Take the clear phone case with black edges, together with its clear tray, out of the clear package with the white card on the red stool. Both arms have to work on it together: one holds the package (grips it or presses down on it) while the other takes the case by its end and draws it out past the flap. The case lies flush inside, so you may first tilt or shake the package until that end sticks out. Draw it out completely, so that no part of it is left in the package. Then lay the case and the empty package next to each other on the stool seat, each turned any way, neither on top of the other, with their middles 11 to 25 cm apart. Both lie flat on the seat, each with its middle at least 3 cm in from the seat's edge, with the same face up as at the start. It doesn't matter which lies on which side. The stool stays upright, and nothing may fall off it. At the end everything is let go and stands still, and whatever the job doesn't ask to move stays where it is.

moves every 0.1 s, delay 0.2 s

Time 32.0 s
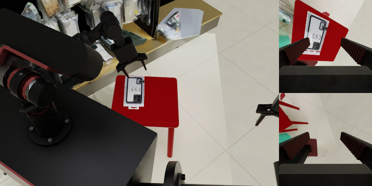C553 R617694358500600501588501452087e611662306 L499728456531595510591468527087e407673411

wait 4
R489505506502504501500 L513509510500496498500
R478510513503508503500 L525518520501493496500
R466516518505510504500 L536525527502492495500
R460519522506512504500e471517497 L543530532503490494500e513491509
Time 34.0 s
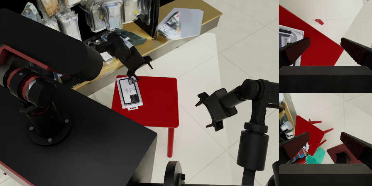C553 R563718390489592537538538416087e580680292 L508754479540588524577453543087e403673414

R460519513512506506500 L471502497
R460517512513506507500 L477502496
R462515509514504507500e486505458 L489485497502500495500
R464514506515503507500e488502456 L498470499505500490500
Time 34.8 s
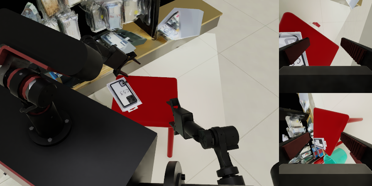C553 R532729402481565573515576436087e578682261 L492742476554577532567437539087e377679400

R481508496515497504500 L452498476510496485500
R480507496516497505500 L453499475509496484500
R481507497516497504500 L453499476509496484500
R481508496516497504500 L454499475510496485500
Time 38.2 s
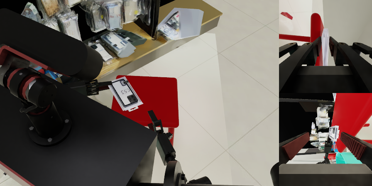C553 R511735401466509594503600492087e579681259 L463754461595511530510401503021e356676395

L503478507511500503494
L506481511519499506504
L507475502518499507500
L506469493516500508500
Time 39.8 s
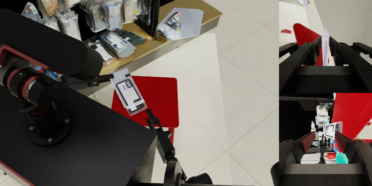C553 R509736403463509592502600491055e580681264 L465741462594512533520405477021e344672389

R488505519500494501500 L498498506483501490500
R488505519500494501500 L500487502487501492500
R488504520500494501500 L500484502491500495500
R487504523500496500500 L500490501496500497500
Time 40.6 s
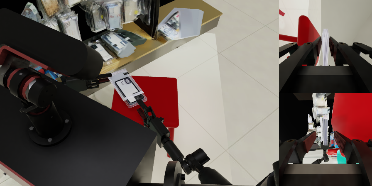C553 R498740420450509586500599490054e579679289 L463743465595505530502400510021e353674397

R498500503
hold
hold
hold
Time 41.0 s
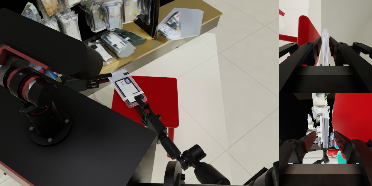C553 R496740423450509586500599490054e576679293 L463743465595505530502400510021e353674397

R499499501500500500460
R499498501500500500460
R500498501500500500467
R500498501500500500487
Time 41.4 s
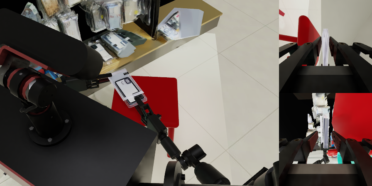C553 R496740423450509586500599490033e576679293 L463743465595505530502400510021e353674397

R504499493
R508499486
R514499476
R518498468
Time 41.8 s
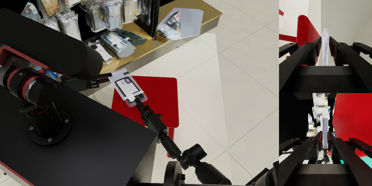C553 R497739422450508586500600490013e578679291 L463742465595504530501401510021e353674397

R520498465 L500500500500500500490
R520498465
R520498465499500500505 L500501500500500500504
R520498465
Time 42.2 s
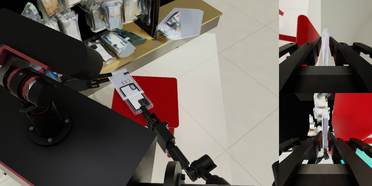C553 R504737410450508586500600490014e587679279 L463742465595504530501401510022e353674397

R519498465
R519499465 L500500499500500500490
R516499472
R513500478 L500500500500500500504
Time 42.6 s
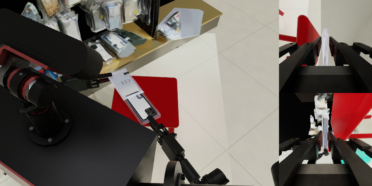C553 R512736395450509586500599490014e595677267 L463742465595504530501400510022e353674397

R507500488
R502501496 L500500500500500500490
hold
L500500500500500500504
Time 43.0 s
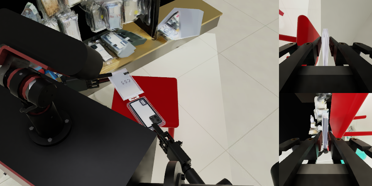C553 R516736388450509586500599489014e600675260 L463742465595504530501400510022e353674397

R514497507 L500507500
R528494513 L500515500500500500490
R534493515 L500518500
R533493515 L501517500500500500504
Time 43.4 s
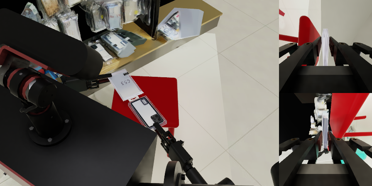C553 R520736389450510586500599489014e601674261 L463745466595504530502400510022e355675398

R522498515502509498500 L500509489501497500500
R511503515503518496500 L500501477502494501490
R503515511502519499500 L497499465502492501490
R503525511501517500500 L493499459503490501504
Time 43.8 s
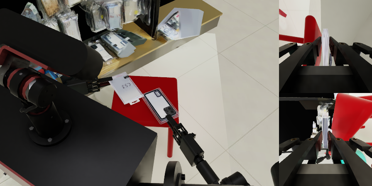C553 R532733397458508591503600492014e602674262 L464749463594504533502400507022e361677395

R502532507500510500500 L493503459502490501500
R499533502500503501500 L494508463501491500490
R500530500 L497513474501494500490
R499522501 L499514485500496500504
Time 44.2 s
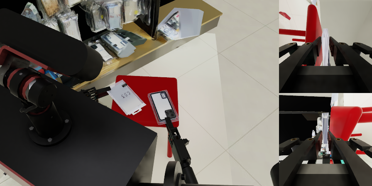C553 R532744399476507597502600493014e581681259 L462750447589504545503400502022e353677377

R499514501 L499512494
R499509501 L501508498
R500504501 L501503500e503501508
Le499500507
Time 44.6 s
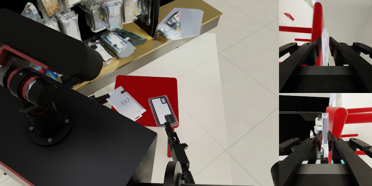C553 R533753399476507597502600493014e576682265 L461755441587504549504400502022e357679371

L500500500500501500490
hold
L500500500500500500504
hold
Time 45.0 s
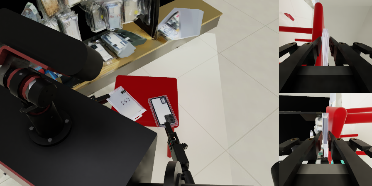C553 R533753400476507597502600493014e576682267 L461756441587504549503400502022e358679373

L500500500500500500490
R499501501500500500540 L501500501500500500540
R499502502500500500540 L502501501500500500540
R500504501500500500540 L501501501500500500540
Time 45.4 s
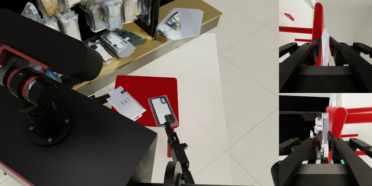C553 R532753400476507597502600493019e576682267 L461756441587504549503400502026e358679374

R500504500500500500540 L500501500500500500536
R502503492500500500530 L493501496500500500523
R504501484500500500517 L486500492500500500513
R506499475500500500505 L478498488
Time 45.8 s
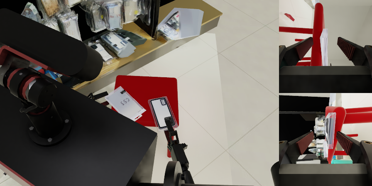C553 R532754400476507597502600494075e575683267 L461756441587504549503400501077e358679373

R508498469 L473497484
R507483472 L476483486
R505469477 L480468489e454476487
R504470482 L485467492e460477491
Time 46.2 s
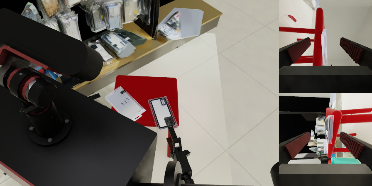C553 R535752390476506597502600494085e578681259 L452754436587504550503400502084e352676370

R503477486 L487477493
R502488492 L493488497
R501497497 L498497499
hold
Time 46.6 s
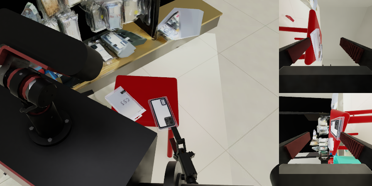C553 R536741384476506597502600495085e585677246 L446743433587504550503400502084e338669366

hold
hold
hold
hold
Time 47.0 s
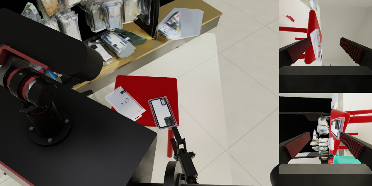C553 R536740384476506597502600494085e585677245 L446743433587504550503400502084e337668365

hold
hold
hold
hold
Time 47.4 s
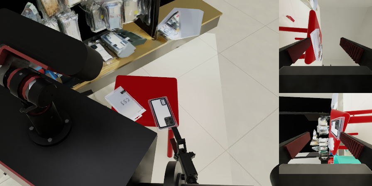C553 R536740384476506597502600494085e585677245 L446743433587504550503400502084e337668365

hold
hold
hold
hold
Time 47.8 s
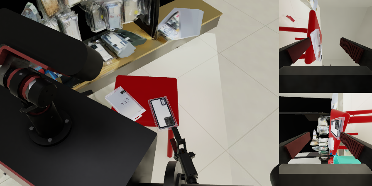C553 R536740384476506597502600494085e585677245 L446743433587504550503400502084e337668365

done
